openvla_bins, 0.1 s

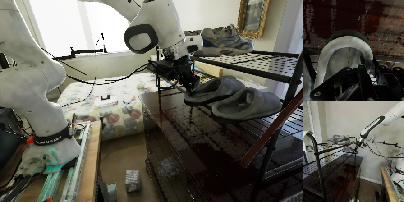R 159 -39 594, 44 70 56, -46 -36 81, 16. Camera 427, -7 -91 -42

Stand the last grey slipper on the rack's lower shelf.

132 130 130 127 128 128 0
